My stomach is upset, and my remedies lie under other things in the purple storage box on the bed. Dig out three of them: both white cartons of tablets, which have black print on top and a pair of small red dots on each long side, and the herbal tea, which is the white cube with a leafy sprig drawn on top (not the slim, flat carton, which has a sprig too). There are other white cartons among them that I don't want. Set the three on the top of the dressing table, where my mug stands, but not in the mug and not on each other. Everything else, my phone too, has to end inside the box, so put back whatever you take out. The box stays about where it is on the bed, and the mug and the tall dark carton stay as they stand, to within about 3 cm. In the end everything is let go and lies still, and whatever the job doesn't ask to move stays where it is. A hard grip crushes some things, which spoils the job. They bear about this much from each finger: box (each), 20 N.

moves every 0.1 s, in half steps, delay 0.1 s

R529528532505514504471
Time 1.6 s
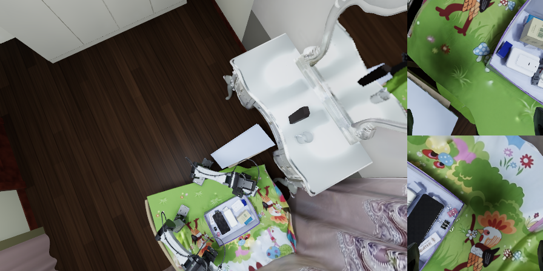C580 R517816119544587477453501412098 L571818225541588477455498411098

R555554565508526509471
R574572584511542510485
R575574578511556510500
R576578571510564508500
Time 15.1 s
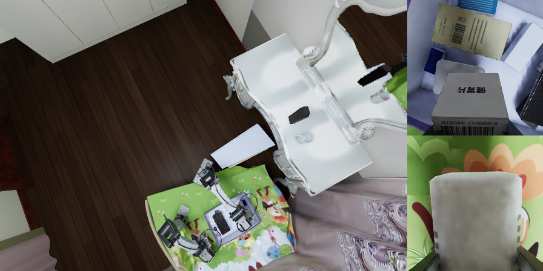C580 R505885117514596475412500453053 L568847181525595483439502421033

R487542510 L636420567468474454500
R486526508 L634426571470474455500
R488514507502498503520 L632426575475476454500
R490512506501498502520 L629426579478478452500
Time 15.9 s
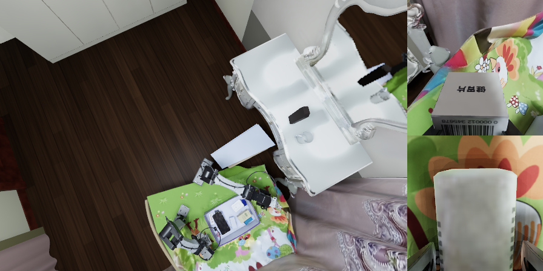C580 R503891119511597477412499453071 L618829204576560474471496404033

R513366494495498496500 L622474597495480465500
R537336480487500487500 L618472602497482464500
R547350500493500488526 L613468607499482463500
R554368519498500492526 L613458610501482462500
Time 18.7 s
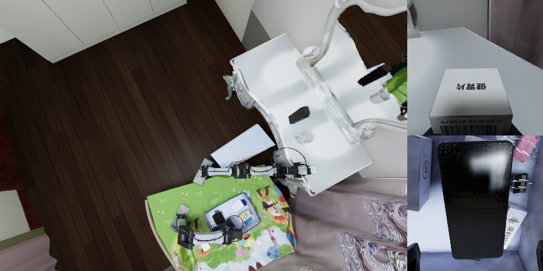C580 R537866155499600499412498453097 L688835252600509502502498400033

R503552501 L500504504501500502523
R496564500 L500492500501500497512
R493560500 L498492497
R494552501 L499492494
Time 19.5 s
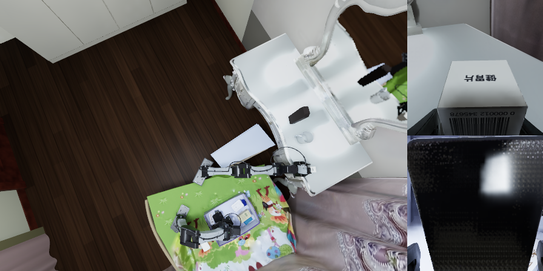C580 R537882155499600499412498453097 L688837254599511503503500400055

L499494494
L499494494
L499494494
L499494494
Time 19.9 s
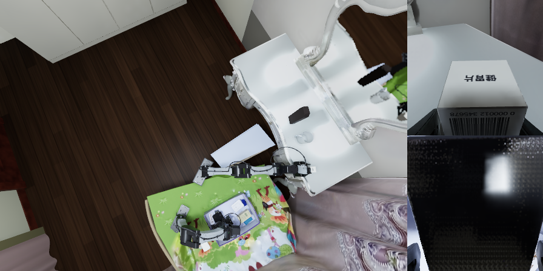C580 R537883155498600499412498453097 L688836254599511503503499400055

R502500499500498500495 L499494494
R502500499500498500495 L500496496
R502498499500498500495 L500496496
R502500499500500500495 L498496497
R502500499500500500495 L499496498
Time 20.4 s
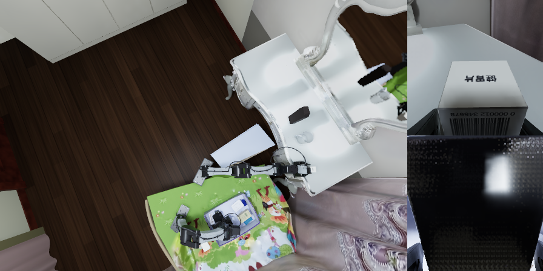C580 R537883155498600499412498453091 L688836254599511503503499400055

R502498499500500500495 L499496498
R502498499500500500495 L499496498
R502498499500500500495 L500496500
R502498499500500500495 L498496501
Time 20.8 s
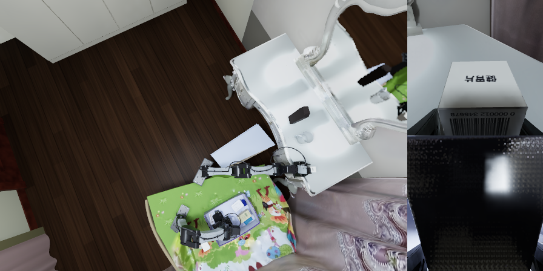C580 R536883155498600499412498453084 L688836254599511503503499400055

R502498499500500500495 L498496501
R503498501500500500495
R503498501500500500495
R503496501500500500495 L499496498
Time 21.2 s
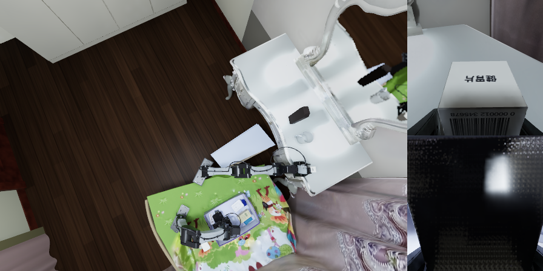C580 R536883155498600499412498453077 L688836254599511503503499400055

R503496501499500498495
R504496500499500498495
R504496500499500498495 L498496501
R504496500501500497495
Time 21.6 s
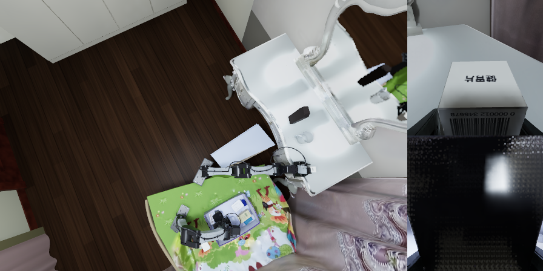C580 R536883155497600499412497453073 L688836254599511503503499400055

R504496500501500497495
R504496500501500497508
R504496500
R504496500
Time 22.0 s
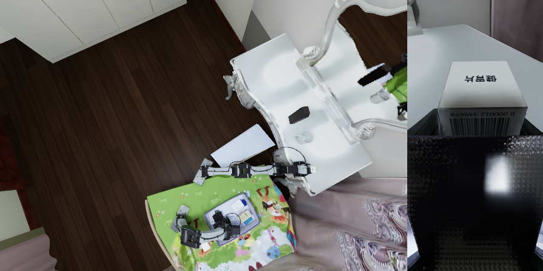C580 R536883155497600499412497453073 L688836254599511503503499400055

R504496500
R504496500
R502496499
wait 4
R502466499 L497490499
R502434499 L495484499
R497404490 L477474500
R491390482 L459464501
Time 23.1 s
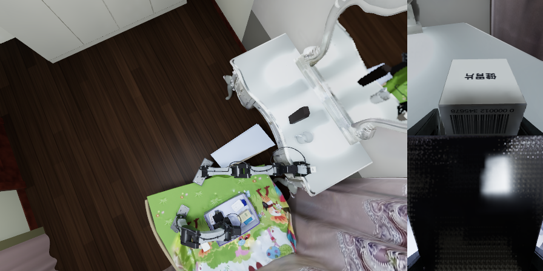C580 R536878155496600499412496453073 L687837254599512503503499400055

R474394464499498494500 L425436496
R458406446499498494500 L401406490500502493500
R434430421 L394392464501506495500
R418446407 L399388437501512495500
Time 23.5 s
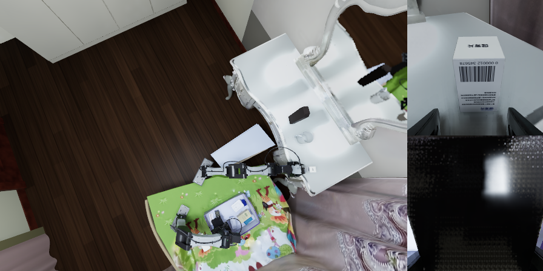C580 R532862149498600500411498454073 L674834253598518503503499400055

R402460396499494498500 L411420402501518502500
R388476395499490503500 L418460384502524511500
R380488397501488506500 L424488370503526517500
R379492400502484508500 L426496369505528520500
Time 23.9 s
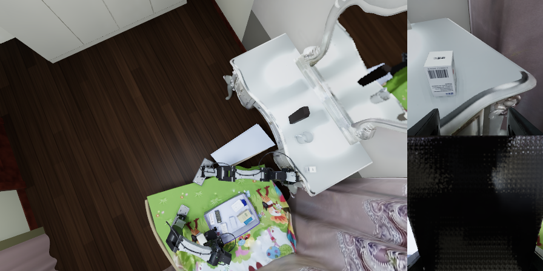C580 R518854130502600498409502458073 L658824238597524494494499400055

R381492404502482508500 L423490369506530517500
R382490405504480507500 L417484370507532515500
R421492443502480503500 L413484375508532514500
R464492475501480502500 L410488374509534515500
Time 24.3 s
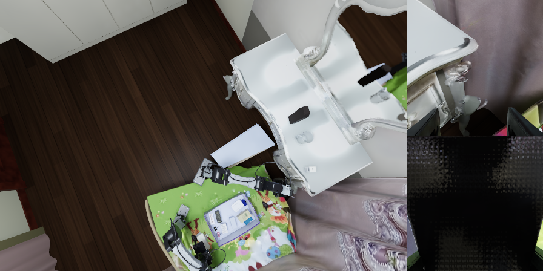C580 R499852112500600500409500459073 L643827216589540480478499402055

R493498500501482502500 L406496379510534517500
R498498504501490502500 L403498381512536516500
R496498505 L401498387512536516500
R496498505 L398498389512538516500
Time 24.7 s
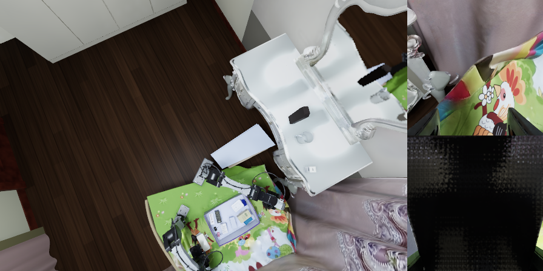C580 R496851110500600499412500453073 L626831197576556468460501408055

R497498502 L397496394513540513500
L397488394512540512500
L393482396512542512500
L393478396509542511500
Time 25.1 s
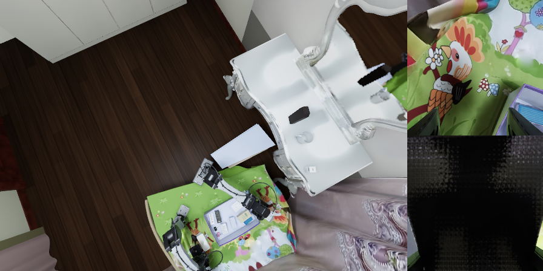C580 R496851110499600500412499452073 L605839181557573462443502418055

L392482399511544510500
L389490401512544512500
L387502402513544513500
L389518401515542514500
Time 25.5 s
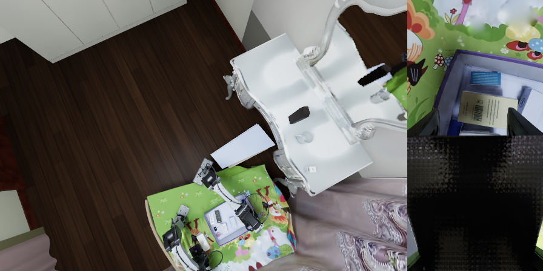C580 R496851110499600500412499452073 L583840168539583460426503433055

L390536403518540515500
L389546406518538515500
L400548411514534512500
L407552416511528510500
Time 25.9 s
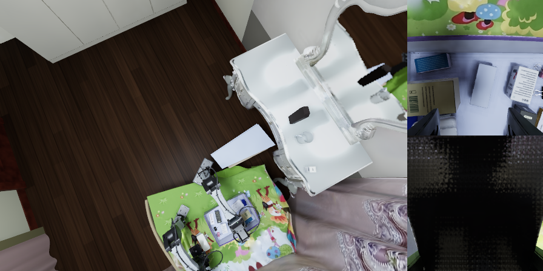C580 R496851110499600500412499452073 L561847156521591465412502452055

L425560426509520507500
L435570434506514506500
L457584449502506503500
L472604465
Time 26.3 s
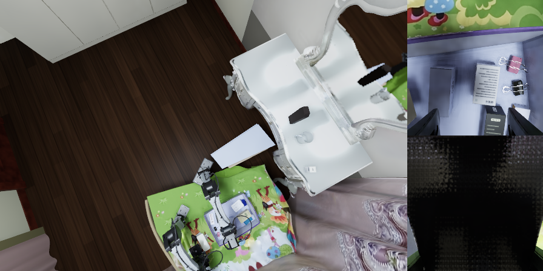C580 R496851110499600500412499452073 L547855146514593467407501464055

L487586482507500503500
L494556490507498503500
L501526486
L503516482
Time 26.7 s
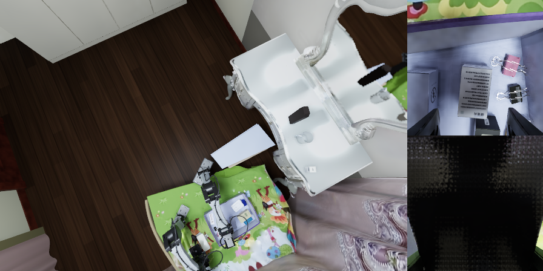C580 R496851110499600500412499452073 L544865145512594469407500464055

L502516485
L502516485
L502514487
L501510490
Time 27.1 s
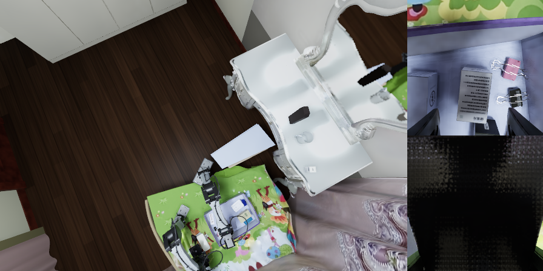C580 R496851110499600500412499452073 L544867144512594469407500464055

L502500492
L502492492
L503490493
L503490493
L503492493
L501492495
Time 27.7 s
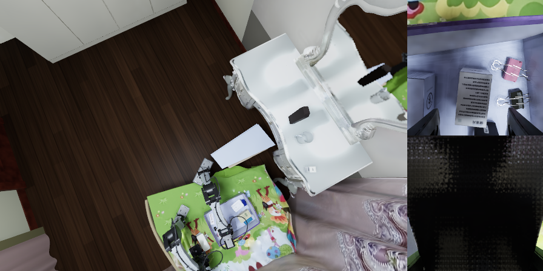C580 R496851110499600500412499452073 L544868143512595470407500464055

L501496497
hold
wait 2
L500526500500512500500
L498556501500524500500
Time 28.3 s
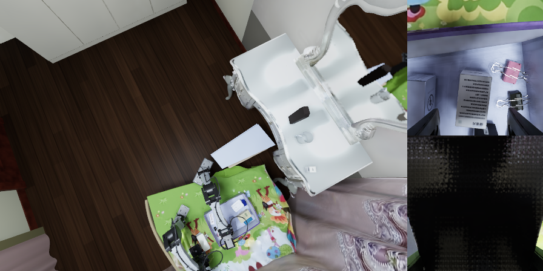C580 R496851110499600500412499452073 L545867142512594468407500464055

L496578512505526501500
L487598529513522506500
L490592527511514507500
L492584526509508507500
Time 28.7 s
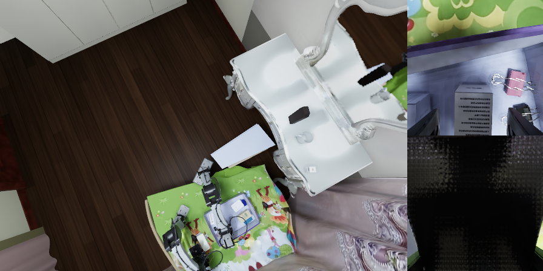C580 R496851110499600500412499452073 L545875140512593464404502473055

L495566526509506507500
L494554529511504507500
L495538526509504507495
L496530524507502508495
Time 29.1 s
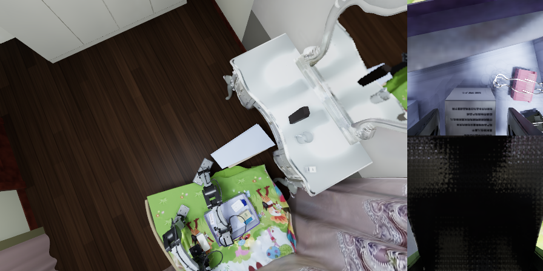C580 R496851110499600500412499452073 L544882140511593465403502474054

L496528524507502508495
L496528524507502508495
L497528525509502507495
L497528525509502507495
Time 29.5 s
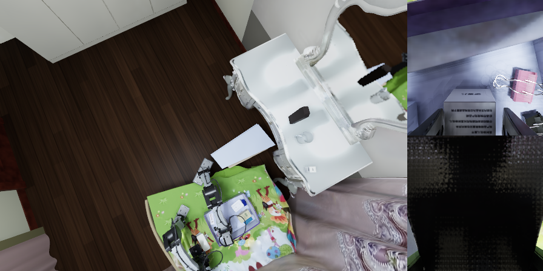C580 R496851110499600500412499452073 L544882140511593465403502475047

L498522520506502506495
L498514513504502502495
L498506508501502502495
L499502503500502500495
